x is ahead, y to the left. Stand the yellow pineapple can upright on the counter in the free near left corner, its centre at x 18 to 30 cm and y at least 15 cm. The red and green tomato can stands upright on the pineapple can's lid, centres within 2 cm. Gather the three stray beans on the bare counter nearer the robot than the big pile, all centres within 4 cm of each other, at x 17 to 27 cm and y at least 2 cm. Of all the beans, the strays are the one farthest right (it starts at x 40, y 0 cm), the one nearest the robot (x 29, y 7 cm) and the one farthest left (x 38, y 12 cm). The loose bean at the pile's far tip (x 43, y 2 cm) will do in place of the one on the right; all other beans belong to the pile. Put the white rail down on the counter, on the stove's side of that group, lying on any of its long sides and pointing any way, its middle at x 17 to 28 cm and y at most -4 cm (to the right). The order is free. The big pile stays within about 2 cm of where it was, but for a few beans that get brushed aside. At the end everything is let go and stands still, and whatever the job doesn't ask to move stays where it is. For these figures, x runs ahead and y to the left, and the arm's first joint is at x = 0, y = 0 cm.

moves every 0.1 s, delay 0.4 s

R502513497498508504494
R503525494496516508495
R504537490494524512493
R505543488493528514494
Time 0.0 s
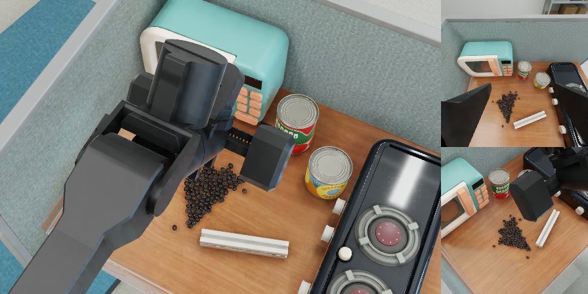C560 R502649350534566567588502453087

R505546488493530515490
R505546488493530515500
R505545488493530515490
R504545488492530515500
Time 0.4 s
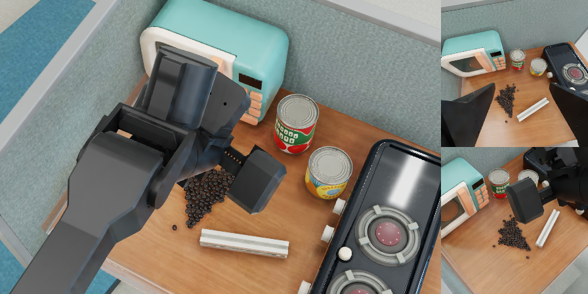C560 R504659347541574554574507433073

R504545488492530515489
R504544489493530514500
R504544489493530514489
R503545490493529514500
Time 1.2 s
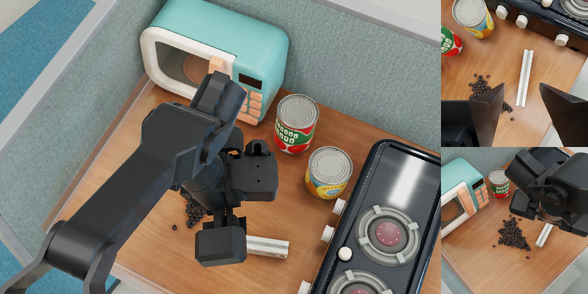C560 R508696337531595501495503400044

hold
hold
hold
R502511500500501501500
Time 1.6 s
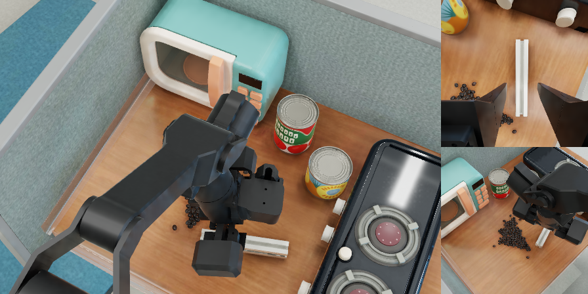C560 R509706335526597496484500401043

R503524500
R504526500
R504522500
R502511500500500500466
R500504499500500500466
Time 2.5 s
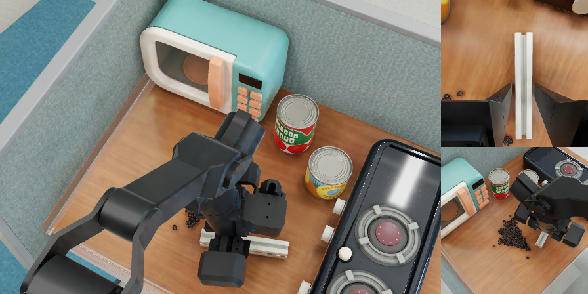C560 R510715335525597496483500401025

R500495500
R500489500
R501485500
R500486500
R500491500
R500497501
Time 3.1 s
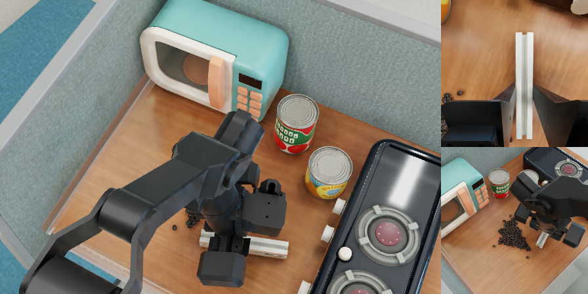C560 R510714335525597496483500401019

hold
hold
R499499490
R497499480
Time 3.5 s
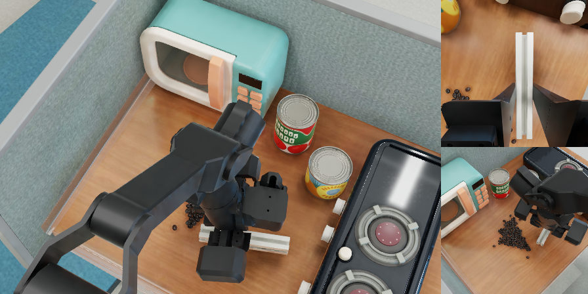C560 R510710335525597496483500401019

R494500467
R493500459499501500490
R495507467
R497514480
R498514492
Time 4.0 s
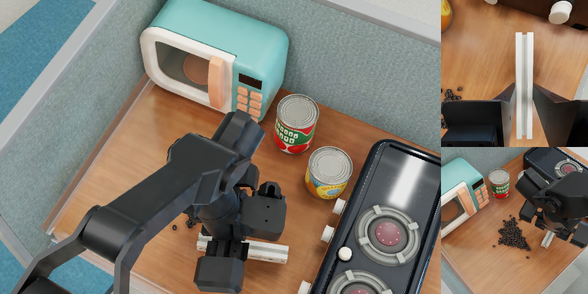C560 R509709329525597496483500401019

R499512498
R500506500500500500522
R500503500500500500522
R500501500500500500518
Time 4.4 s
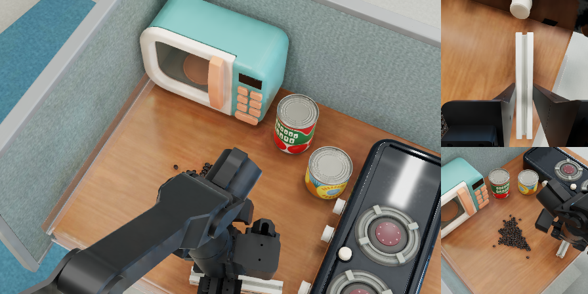C560 R507712318525597495482499402019

hold
hold
hold
hold
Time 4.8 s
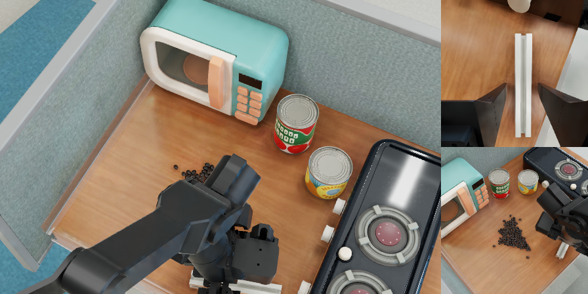C560 R507715318525597495482500402042

R499488500
R498476500
R487475513501499501496
R475482523501498502500
R463494535501498503491
R455503542501498504500
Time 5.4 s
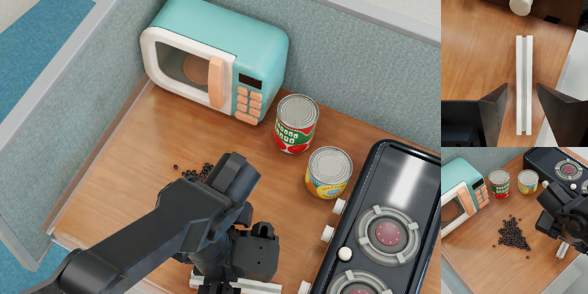C560 R507712319525597496482500402040

R454507542501498504491
R457507539500498503500
R473511526
R485516514500499501500
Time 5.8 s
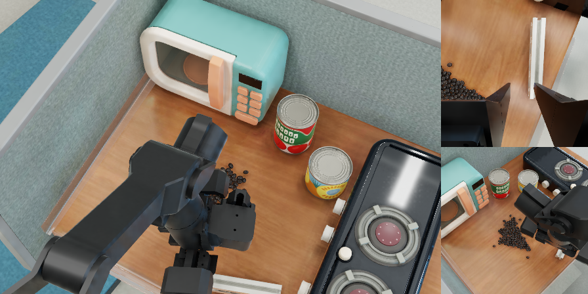C560 R496707329523597496485499401029

R496511505
R499504502
hold
hold
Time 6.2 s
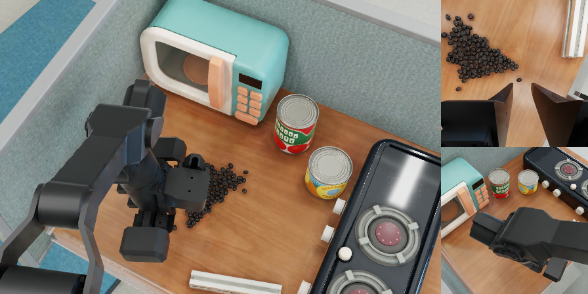C560 R482711342520598497487499401024

hold
R501501500
R503502499
R503503499501500501500
R503503499
R503503499
R502501500
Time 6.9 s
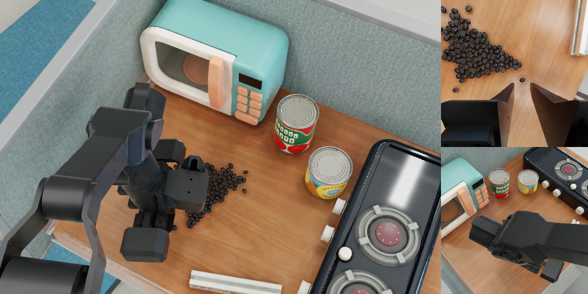C560 R482713343519598497487499401022

R502502500
R502503500
R502504500
R501503500
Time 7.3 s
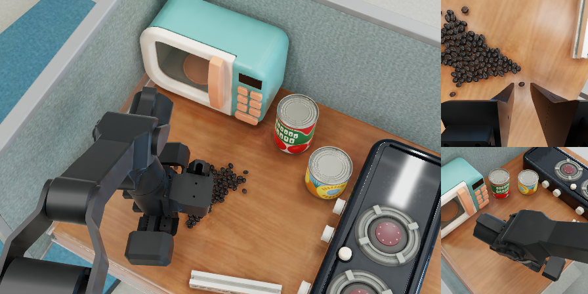C560 R483714342518598498487500401022

R500503500
R500504500
R500504500
R500504500
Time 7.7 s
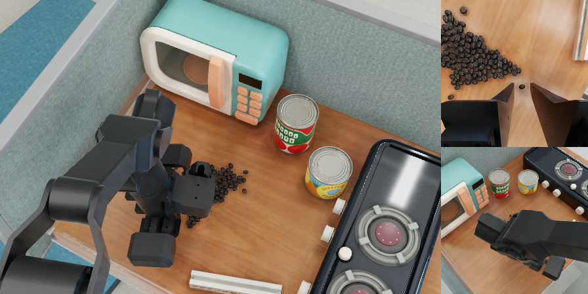C560 R484715342518598498487500401022

R500500500
R500500500
R500500500
hold
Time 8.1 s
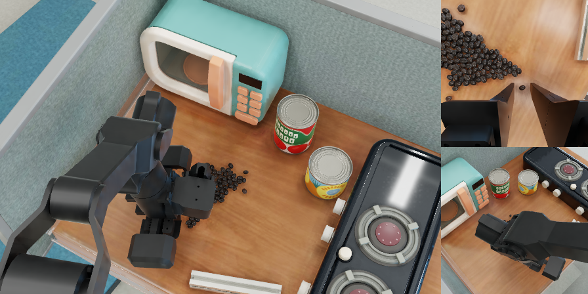C560 R484716342518598498487500401022

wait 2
R500500500500500500478
R500500500500500500478
R499497500501500500491
R499497501502500500494
R499498500501500500494
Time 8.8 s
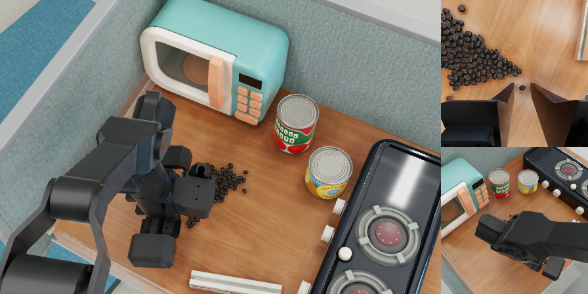C560 R484716342518598498487500401016

R500499500500500500494
R500495500
R500491500
R500487500
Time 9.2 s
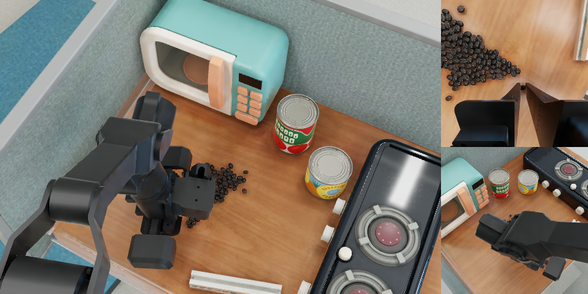C560 R484716342518598498487500401007

R500485501
R500490500
R500496501
hold
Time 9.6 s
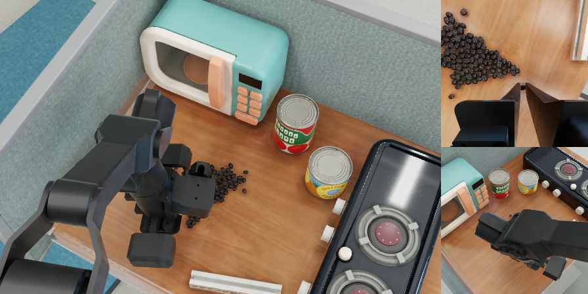C560 R484714342518598498487500401007

hold
R497500487
R494500474
R492505464
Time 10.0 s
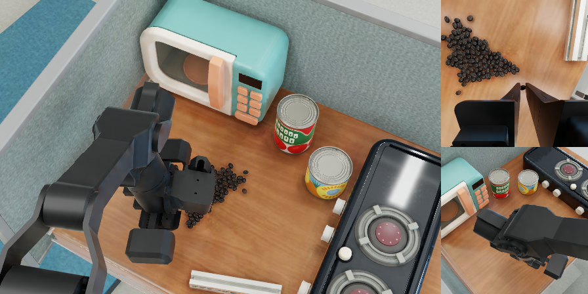C560 R484711342518598498487500401007

R492508463
R495512478
R499513493
R501508500500499500514
R500503500500499500510
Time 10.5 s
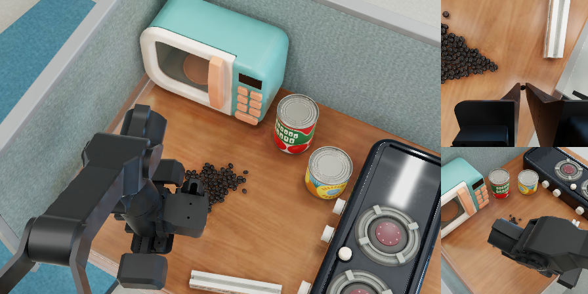C560 R481712331518598498487500401007

R500500500500500500509
R500500500500501500495
R500500500500500500506
hold
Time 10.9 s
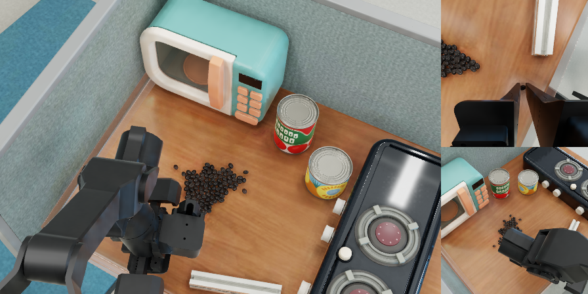C560 R480715328518598498487501401014

hold
hold
hold
R500490502
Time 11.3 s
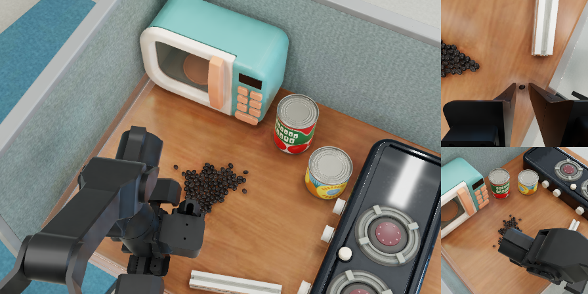C560 R480716328518598498487501401017

R500481503
R499482517
R499489530
R499494546
R499496553
R499497557
R499497558501500500500
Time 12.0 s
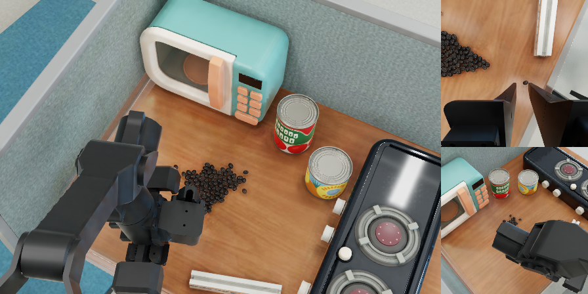C560 R480710332518598498488500401017

R499498552501500500506
R499498546501500500506
R500506529
R500512515
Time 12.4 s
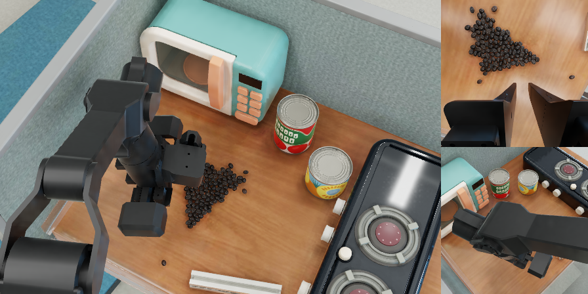C560 R481709354518598498488500401017

R499510505
R499503502
hold
hold
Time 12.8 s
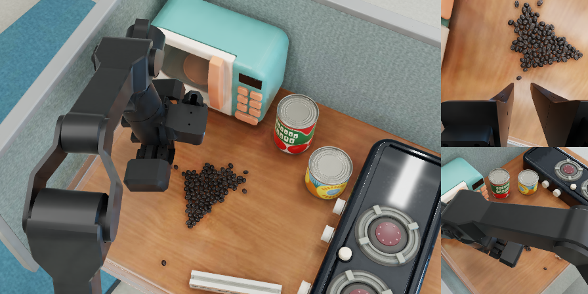C560 R481710369518598499488501401023

hold
R502501500
R503503499
R503504498
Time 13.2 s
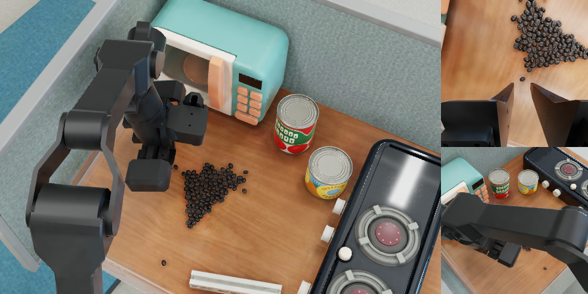C560 R481712370518598499488501401023

R503505499499501500500
R503504500
R502502500
R501503499
R502504499
R503504499
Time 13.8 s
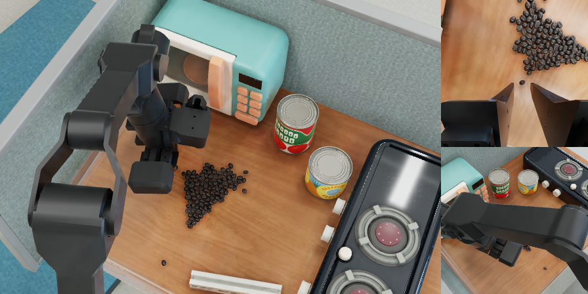C560 R482714369518598498487501401023

R501503499
R500504499
R500504499
R500505500
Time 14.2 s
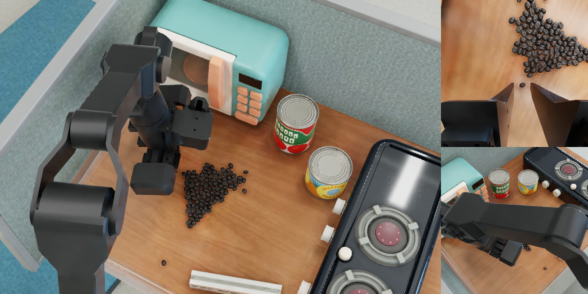C560 R483715369518598498486501401023

R500505500
R500505500
R500500500
R500500500
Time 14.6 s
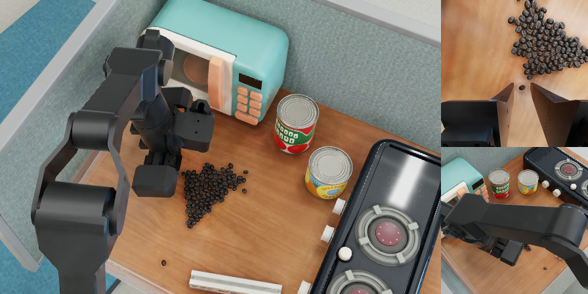C560 R483716369518598498486501401023

hold
hold
hold
hold
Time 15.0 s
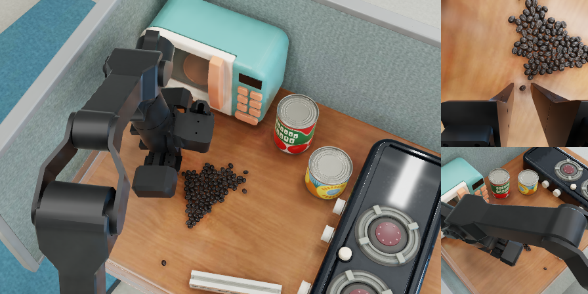C560 R483716369519598498486501401023

R500501500500500500478
R500501500500500500478
R500500500500500500492
R500500499500500500495
R500501499500500500495
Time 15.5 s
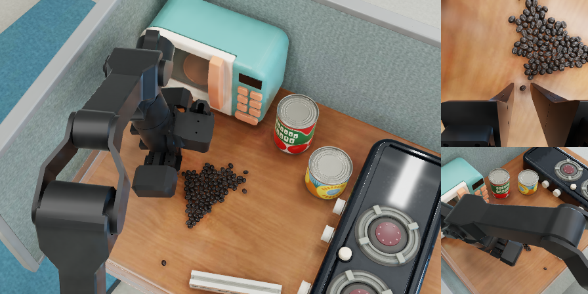C560 R483716369519598498486501401016

R500501500500500500495
R500497499
R500492499
R500488499
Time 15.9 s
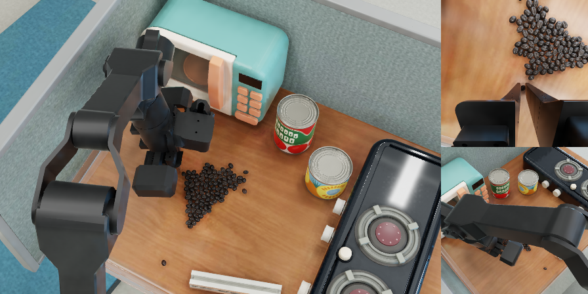C560 R483716369519598499486501401006

R500485500
R500489500
R500495501
hold
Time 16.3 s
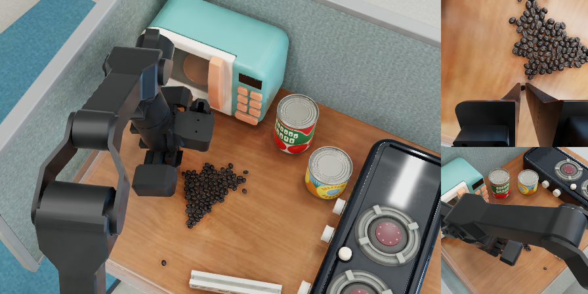C560 R483715369519598498486501401006

hold
hold
hold
R499500487
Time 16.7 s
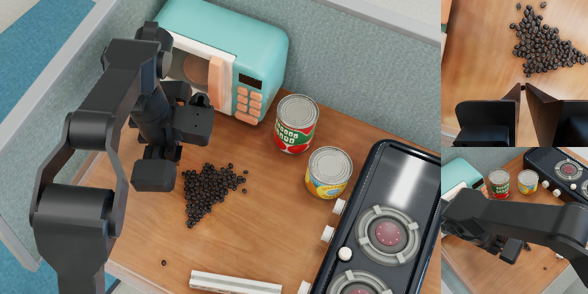C560 R483712369519598498486501401006

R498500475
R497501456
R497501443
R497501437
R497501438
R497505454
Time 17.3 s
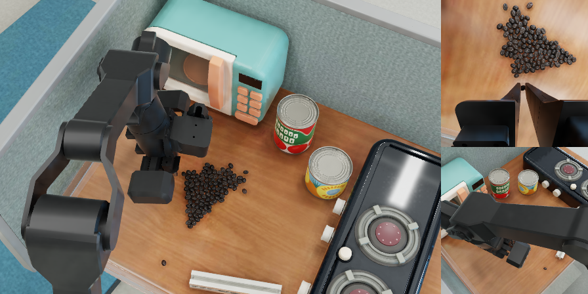C560 R482711362519598498486501401006

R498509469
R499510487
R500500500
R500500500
